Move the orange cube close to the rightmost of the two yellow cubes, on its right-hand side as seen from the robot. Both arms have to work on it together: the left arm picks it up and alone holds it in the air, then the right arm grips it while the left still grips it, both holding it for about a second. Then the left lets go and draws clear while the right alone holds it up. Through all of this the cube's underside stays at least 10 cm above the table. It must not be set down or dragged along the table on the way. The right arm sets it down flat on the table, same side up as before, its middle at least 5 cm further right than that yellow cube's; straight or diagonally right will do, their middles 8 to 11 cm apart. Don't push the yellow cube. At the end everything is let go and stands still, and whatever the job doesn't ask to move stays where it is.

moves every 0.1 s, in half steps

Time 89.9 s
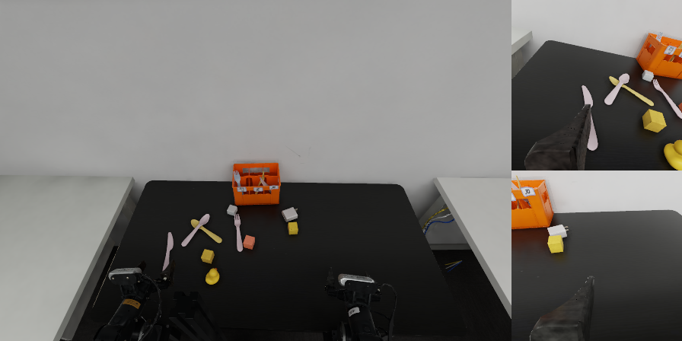C548 R567701325511541591599499488100 L418697330514533593597478493100

L503500503492502503500
L506502504485504505500
L519502513467514515492
L532502519451524523492
L546504531445538531493
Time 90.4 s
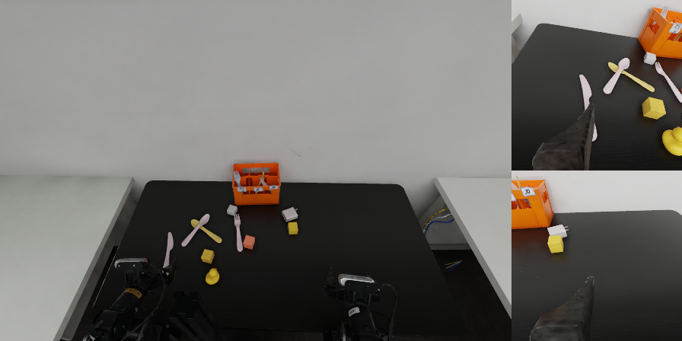C548 R567701325511541591599499488100 L421698332517553583598485489092

L556506536445548536500
L565510541450560540494
L572512545455566536495
L582514548462574530494
L584514550465576527500
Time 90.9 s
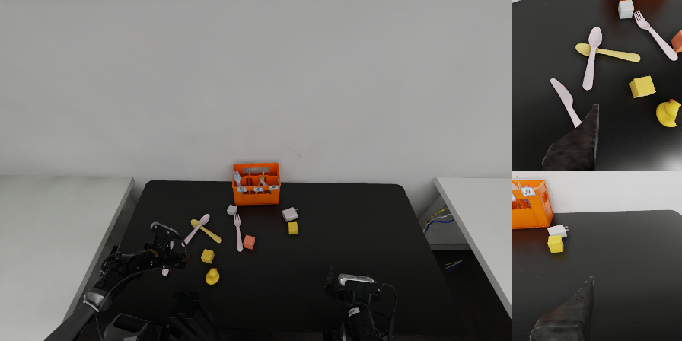C548 R567701325511541591599499488100 L434699342527582550587501451083

L591516549473582520494
L593516551477584514495
L594520548483588506494
L597518549485588501500
L598520545492590494494
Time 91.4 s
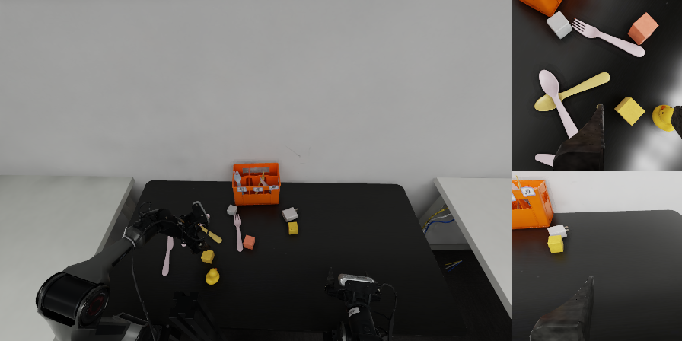C548 R567701325511541591599499488100 L452703355539590518544498410073

L599522542496590489500
L599528536500588481494
L598530532501586477500
L586532517501574477494
L574532507501564477500
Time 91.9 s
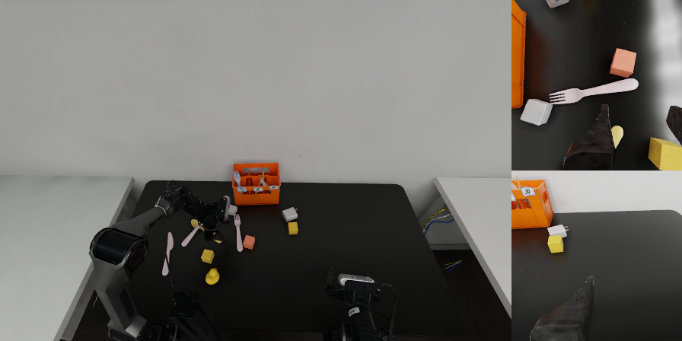C548 R567701325511541591599499488100 L470710364552585493489498401064

L554526497498546482494
L537518492497532484500
L523508488497518491500
L516502490496510493500
L512498492496506495500
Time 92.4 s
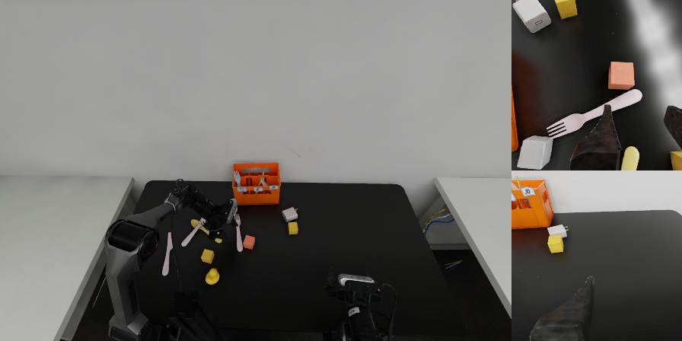C548 R567701325511541591599499488100 L474714365555582484472500404059

L511498490494504496500
L509500490495504497500
L509500490495504497500
L508500493
L506498494
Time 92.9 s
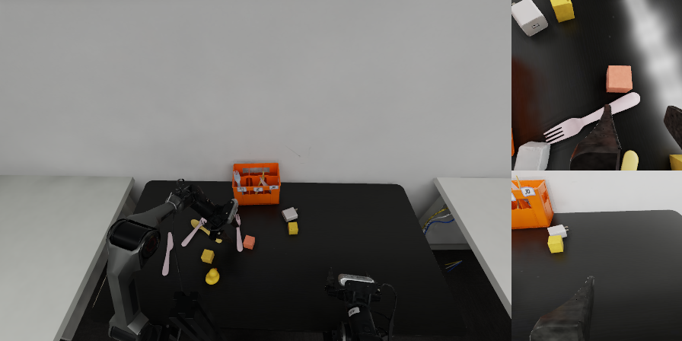C548 R567701325511541591599499488100 L475714364556581482471498404059

L503498497
hold
hold
hold
L520516502
L536530500
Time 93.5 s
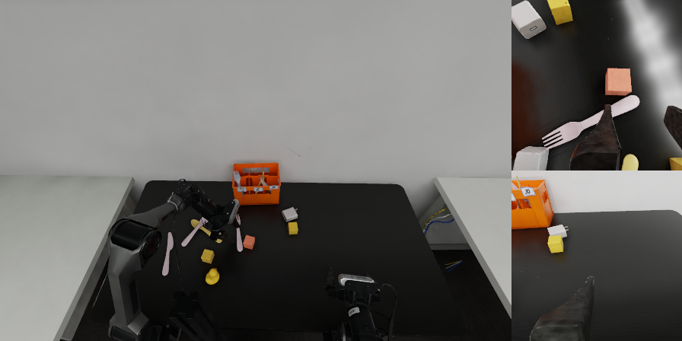C548 R567701325511541591599499488100 L477714363556580480470497405059

L545536502
L530526507
L522522507504498499500
L518520509
L519522506
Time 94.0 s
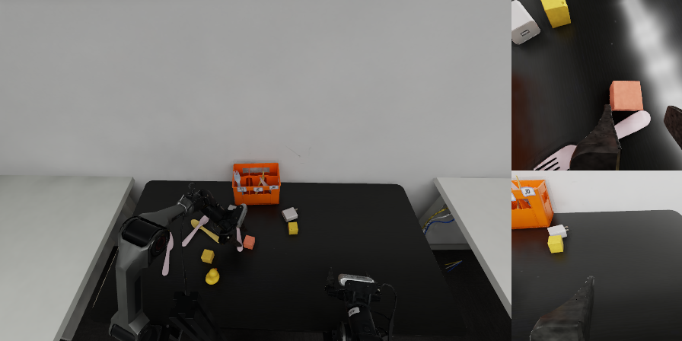C548 R567701325511541591599499488100 L483720363556580479469497405059

L516520503
L514518504
L512516504
L510518503
L510516503
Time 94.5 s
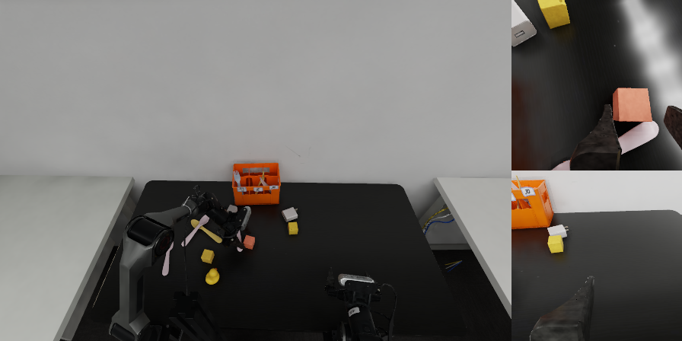C548 R567701325511541591599499488100 L486723362557580480469498405059

L508512504
L503508503503498501494
L501506504503498501494
L499506504503498501492
L499506504501498502495
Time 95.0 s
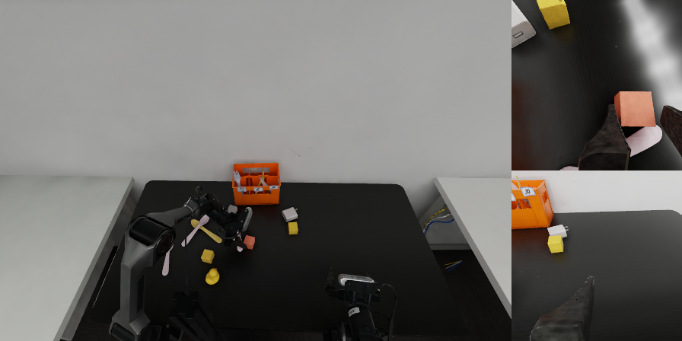C548 R567701325511541591599499488100 L487724362557580480469498405051

L497506505501498502493
L499504503501498502494
L499502504503500501476
L499502503501500502478
L498500501500500500490
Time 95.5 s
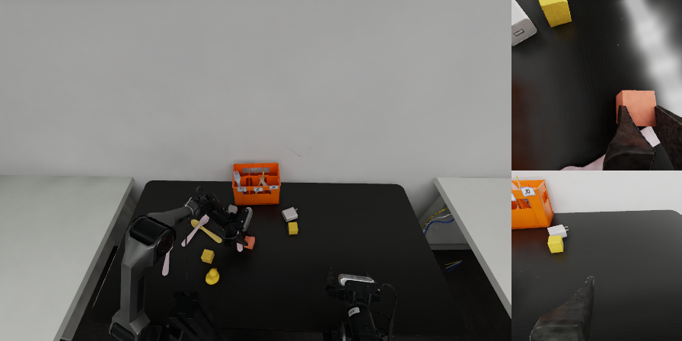C548 R567701325511541591599499488100 L487725363556580481470498405029

L498500501500500500494
L498500501500500500494
L500500500500500500494
R491496505497492497495 L499494498500500500504
R482492510493484492495 L499486496
R455476528494464481492 L499466490503500501500
R435460545498446469494 L499446485
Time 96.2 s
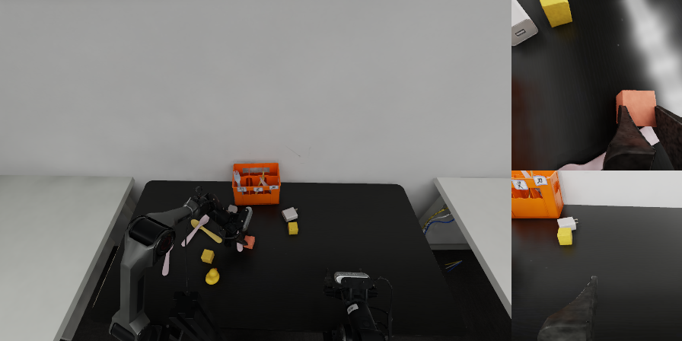C548 R562701327502546589600495501092 L487723363556581482470499405029

R409446561507432459491 L500430481514500504500
R392442568512426456494 L499424477523500505500
R375442572517422458492 L499424477529498505500
R362446572521422463494 L499426484533496504500
R368452566522432471492 L497428491534494501500
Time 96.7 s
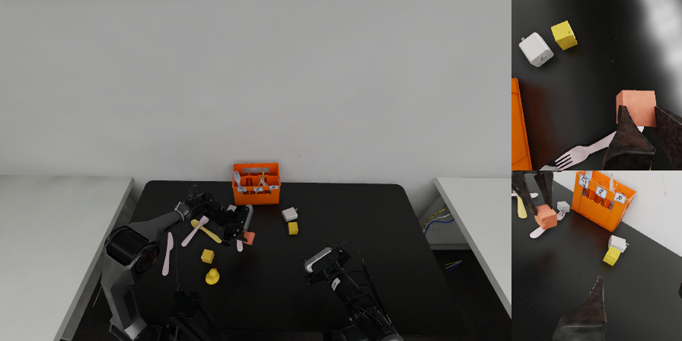C548 R539693340468545583581467549079 L487708359554584495470514406029

R400466547516446484494 L496450495523496501500
R393470547511442490500 L497450497523494499500
R374476547506428494494 L497442499525494498500
R350478549504414494494 L499432498530492496500
R362484536501418497492 L501434502530492496500
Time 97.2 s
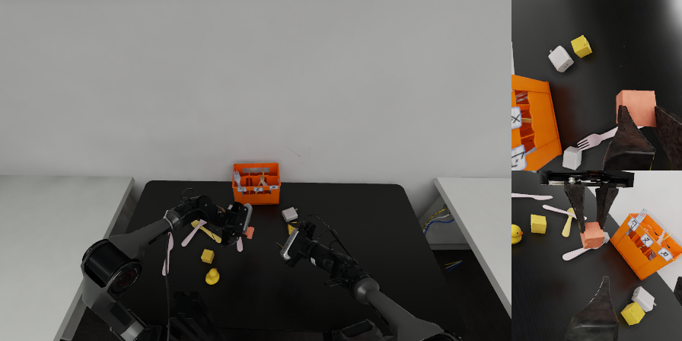C548 R514688351437544564547456577068 L488697358554583512473531409029

R385490528499430498494 L500442506526492495500
R424494517497452499491 L498458507520494495500
R451498510497468499494 L498470507513496496500
R475500502498484501500 L497482503508496497500
R487500500498492501500 L498488501
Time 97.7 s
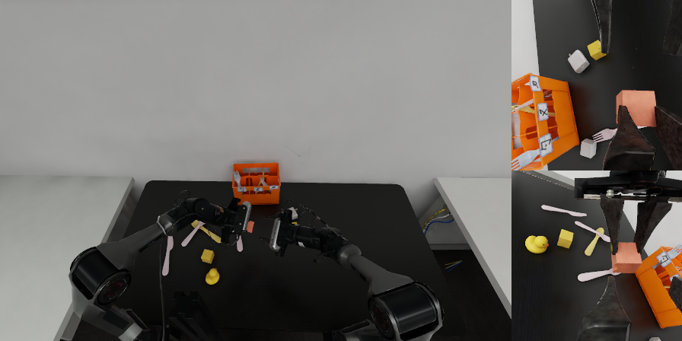C548 R502687355423545544524457587059 L488691359555580522475541412029

R494500500 L498490501
R496500499 L498490501
R496500499 L498490501
R496500499 L498490501
L498492501
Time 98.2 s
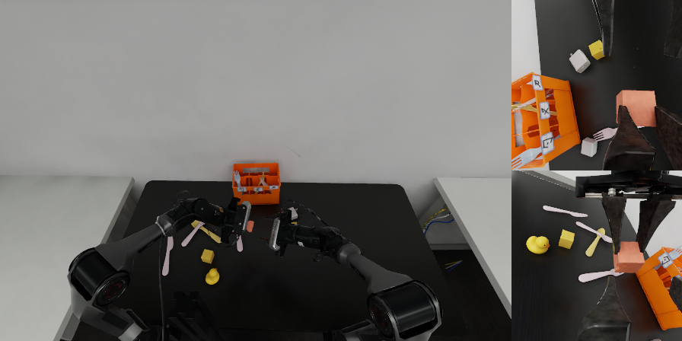C548 R501687355422545543523457587059 L487690359555580523476541412029

L500496500
hold
hold
hold
R482512510499498503500
R470520518
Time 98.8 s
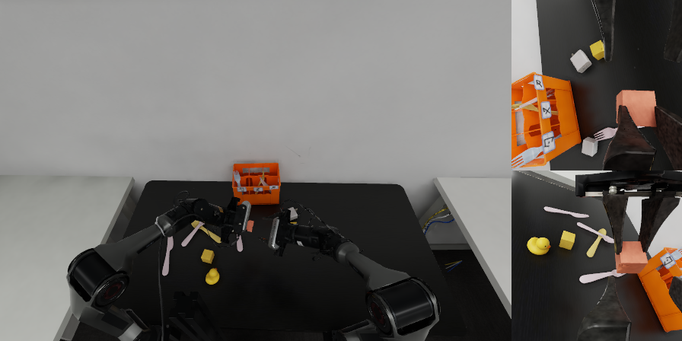C548 R500688355421546542523459588059 L487690359555580523477542412029

R463524523499498504500
R476512517
R480510515
R479508513
R480508515
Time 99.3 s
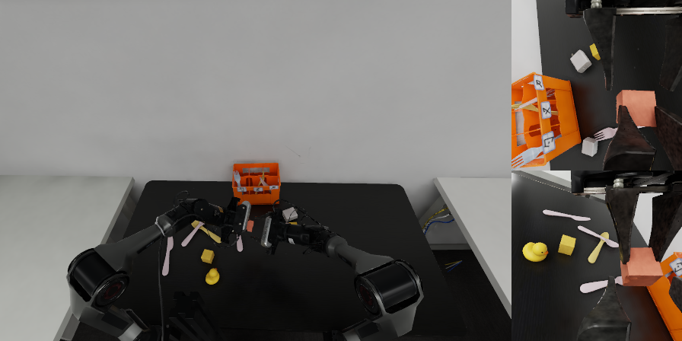C548 R494692358420544540522460589059 L488690359555580523477542412029

R486508513
R488510515
R490510514
R490510514
R491508511
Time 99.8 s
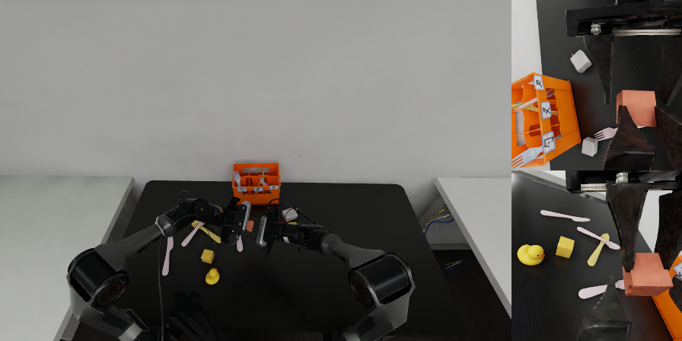C548 R491693360419544540522460589059 L488690359555580523477542412029

R495506510503502497492
R499504509503502497492
R502502506501502497489
R502502506501504497492
R502502506501504497474
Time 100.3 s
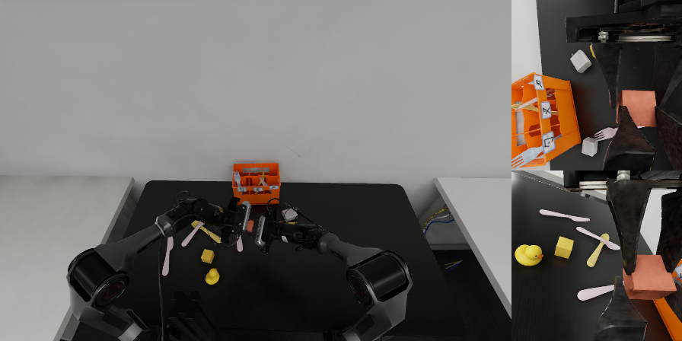C548 R490694360420544540522459589039 L488690359555580523477542412029

R504502505501502497477
R503502503502502499489
R503502503502502499492
R503502501502502499492
R503502501500500500492
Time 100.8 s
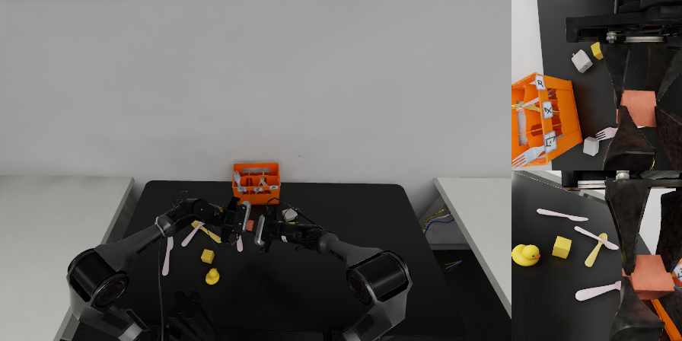C548 R490694361420544541523459588031 L487689360555580524476543413029

R502504499
hold
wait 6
L499500498500502500534
L499500498500502500534
L490486495500502500521
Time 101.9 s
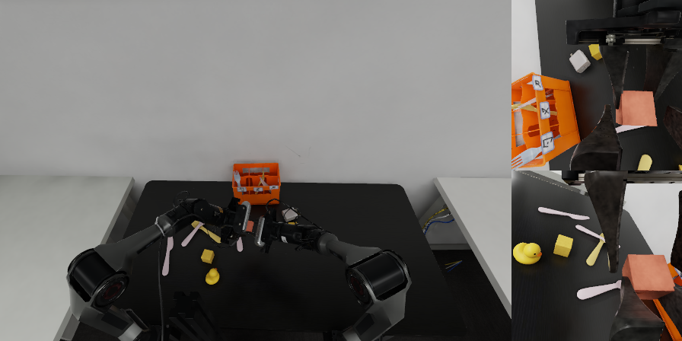C548 R490695360420544540522459588031 L487690359555580523476541412060

R500494500 L479474494
R501494502 L446450484508494497500
R500494500 L417432480515486493500
R500494500 L402440478518478492500
R500494500 L401458481520474491500
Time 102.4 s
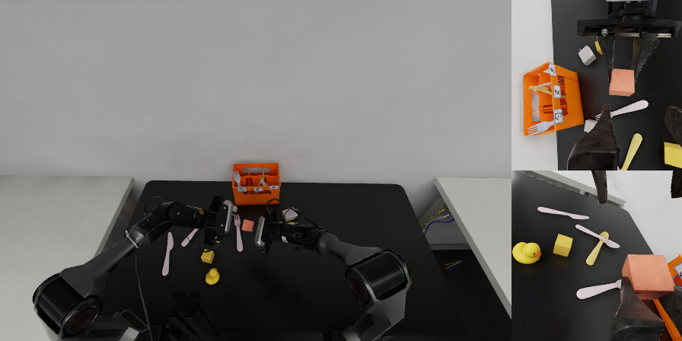C548 R490695361420544541522459588031 L475679354557576531484548413061

R500494500 L424478488515478495500
R498494501 L445488500513482496500
R498494501 L470492506509490497500
R498494501 L484496510506494500500
R498496501 L493496511504496501500
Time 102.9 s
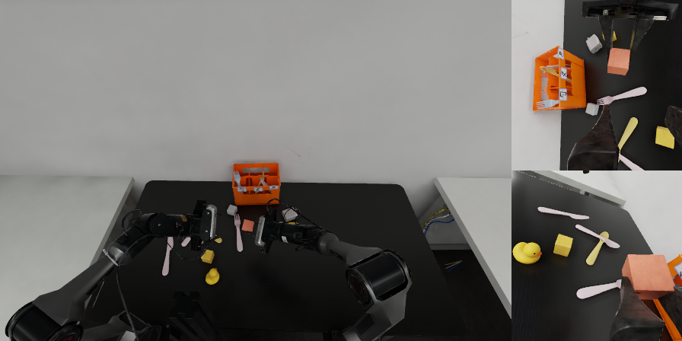C548 R490695361420544541522459588031 L466677351556573539492552415061

L495496510
L495496510
L495496510
L497496510
L498498507
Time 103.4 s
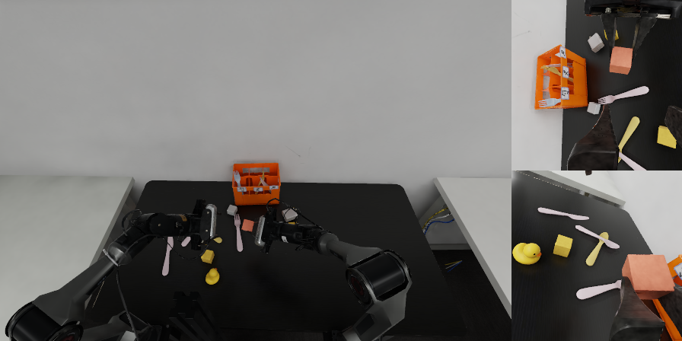C548 R490694361420544541522459588031 L466677352555573541493553415061

L499498504
hold
hold
hold
R514500504497504499490
R530500507497510499490
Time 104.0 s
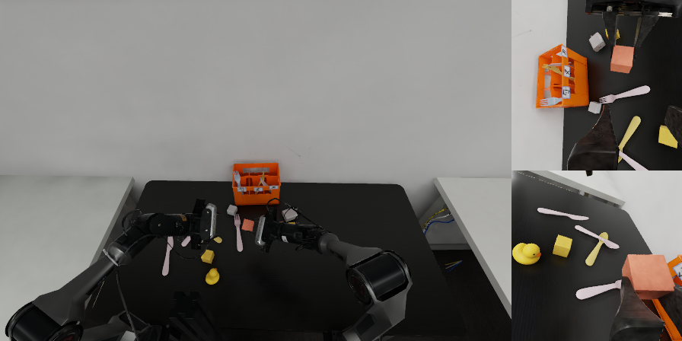C548 R491694361420544541523459588031 L466677353555573541493553416061

R571504516492520501490
R605512523487530500490
R630524528482538502490
R638528527480540503490
R640536526478542503490
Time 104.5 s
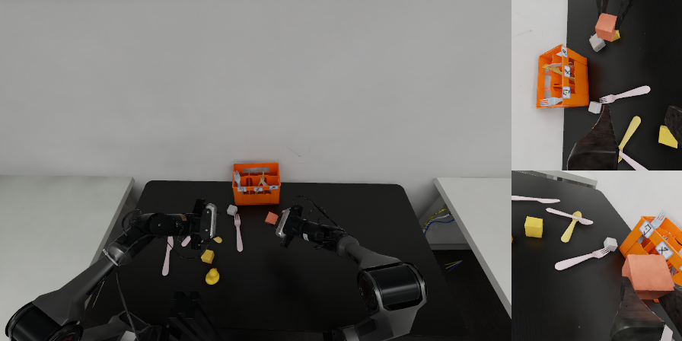C548 R514695368431546556544466583031 L466677353555573541493553416061

R639542525476542504490
R637552523473542507490
R634560522469540508490
R625576519466538512490
R618586517463536515490
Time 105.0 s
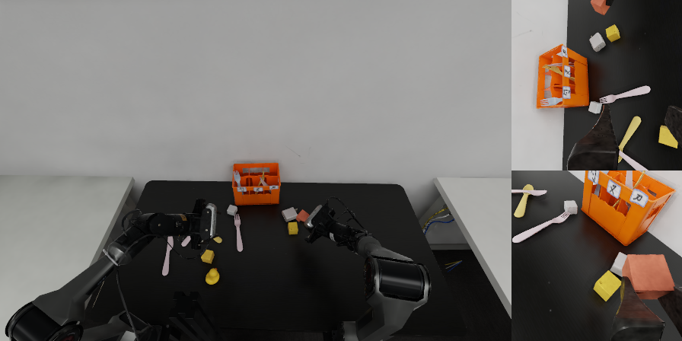C548 R542705374447554565569483570031 L466677353555573541493553416061

R596584516467528513490
R578578513471522514490
R549562507477514512490
R530546500482508508490
R514528497489504506490
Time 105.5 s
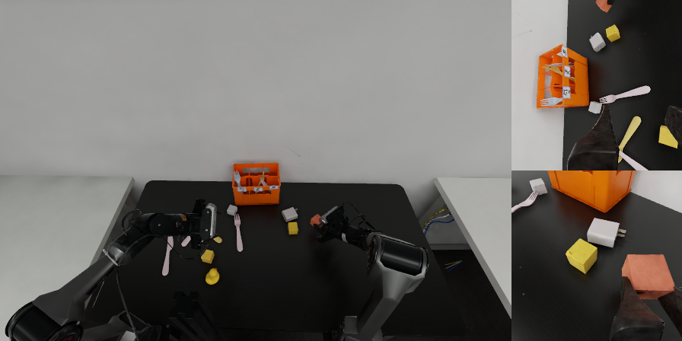C548 R555717377451561563579499562031 L466677353555573541493553416061

R505518496494500502490
R501512496
R501510496
R501508496
R501508496
R501508497
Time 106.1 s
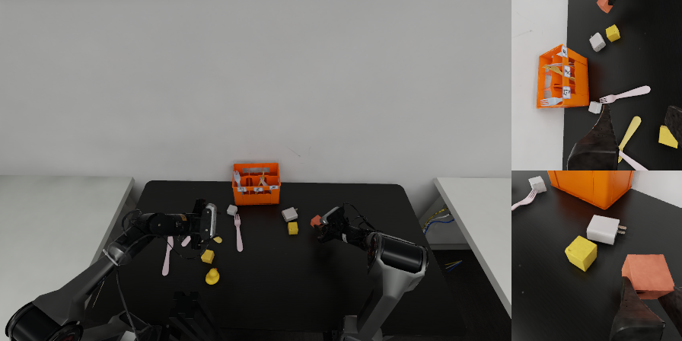C548 R555718376451561562578500562031 L466677353555573541493553416061

R501506497
hold
hold
hold
R502516499
R504528499
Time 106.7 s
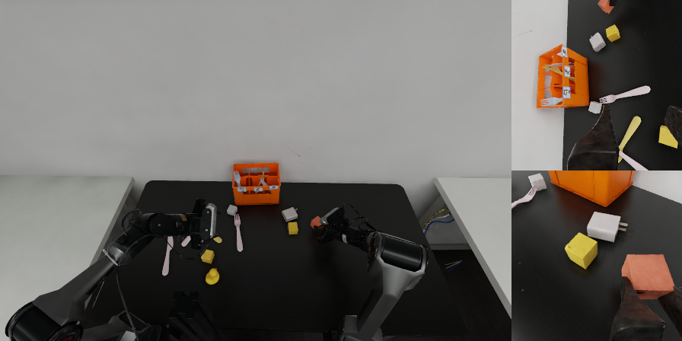C548 R555720376450562561578501562031 L466677353555573541493553416061

R504534499
R503522497
R501520496
R499518496
R499520496
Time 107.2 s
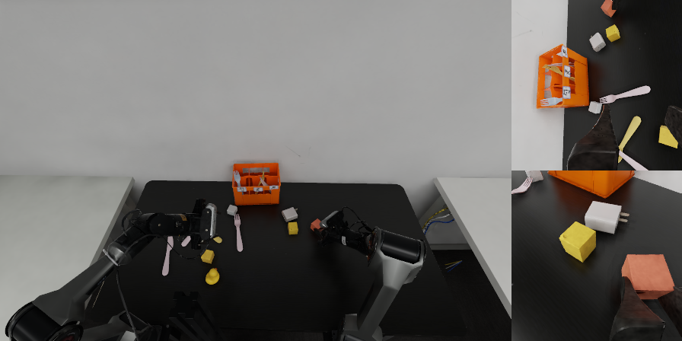C548 R556725376450562561578501562031 L466677353555573541493553416061

R499520496
R499520496
R499520496
R499514496
R499508496
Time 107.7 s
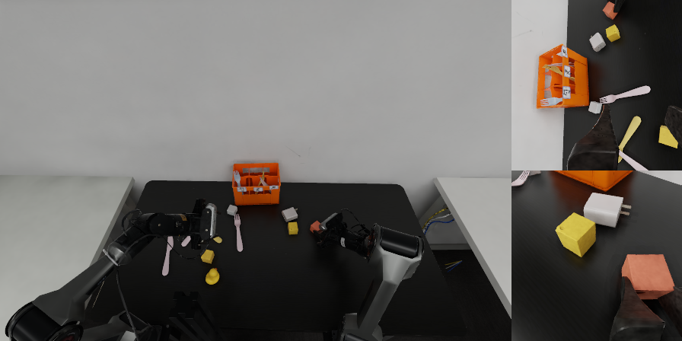C548 R556728376450562561578501562031 L466677353555573541493553416061

R499504496
R499504496
R499502496
hold
hold
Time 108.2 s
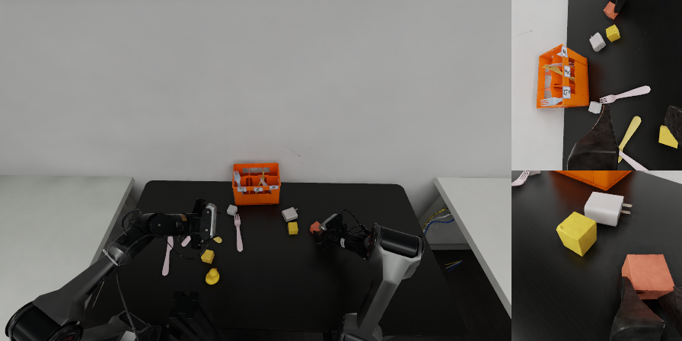C548 R556728376450562561578501562031 L466677353555573541493553416061

hold
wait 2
R500500500500500500533
R500500500500502500533
R500500500500500500521
hold
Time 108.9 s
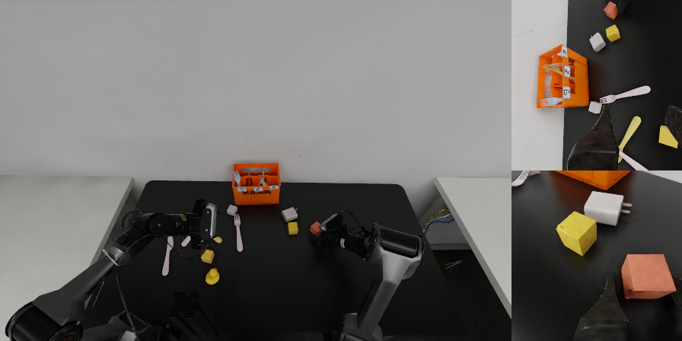C548 R556729375451562561579502562062 L466677353555573541493553416061

R505486496
R509474490
R518438479506502498500
R523412469511506494500
R523404467516506492500
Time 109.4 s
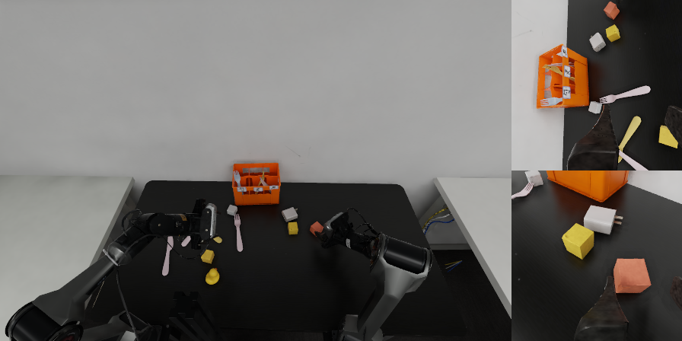C548 R559718372453560565580497560062 L466677353555573541493553416061

R520410472518506490500
R514434480515506493500
R508454487511504494500
R503478490506502498500
R501490496
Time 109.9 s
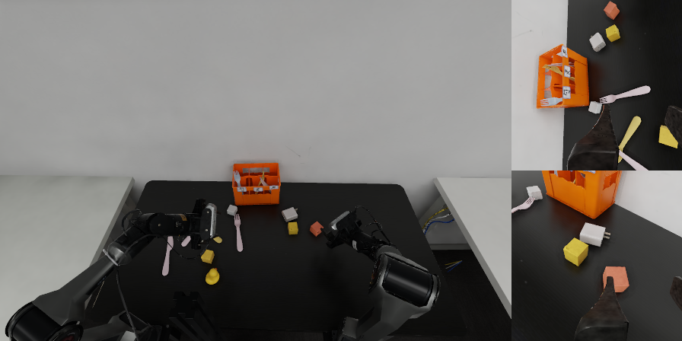C548 R561707369458555572581488557062 L466677353555573541493553416061

R499496498
R499496498
R499496498
R499496498
hold
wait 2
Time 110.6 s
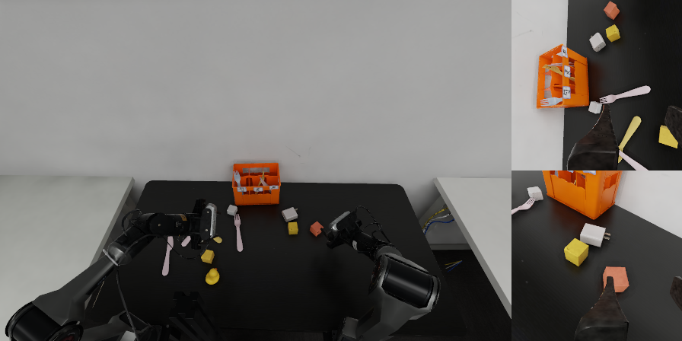C548 R561707369458555572581487557062 L466677353555573541493553416061

hold
hold
hold
hold
hold
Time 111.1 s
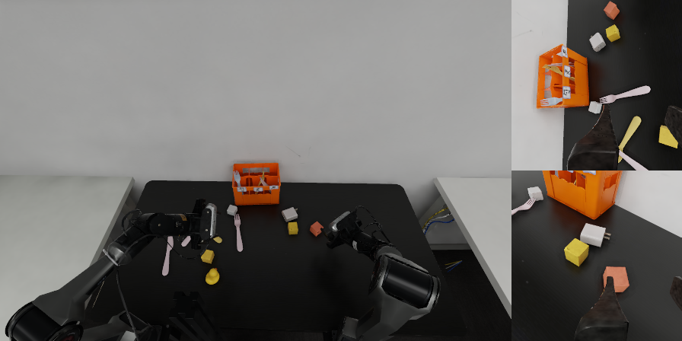C548 R561707369458555572581488557062 L466677353555573541493553416061

hold
hold
hold
hold
hold
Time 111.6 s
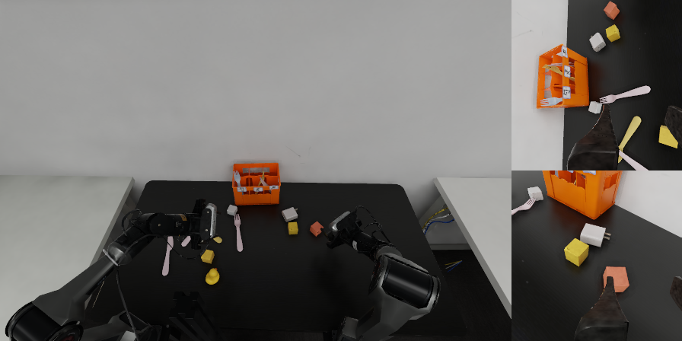C548 R561707369458555572581488557062 L466677353555573541493553416061

hold
hold
hold
hold
hold
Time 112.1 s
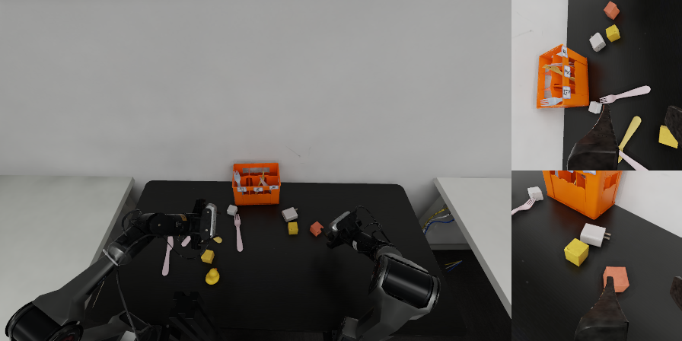C548 R561707369458555572581488557062 L466677353555573541493553416061

done
